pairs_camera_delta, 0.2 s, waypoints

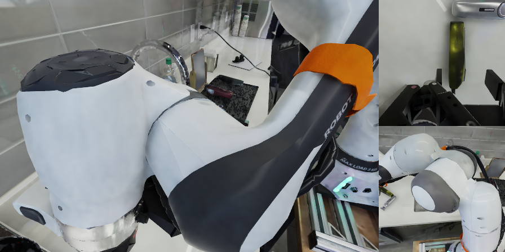R -126 243 310, -16 83 54, 52 54 -67, 60. Camera 688, 5 -80 -60

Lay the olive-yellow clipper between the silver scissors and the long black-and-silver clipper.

position x=-16 y=+42 z=+16 rotation rx=-0.2 ry=-2.8 rz=-1.7 grip=-1
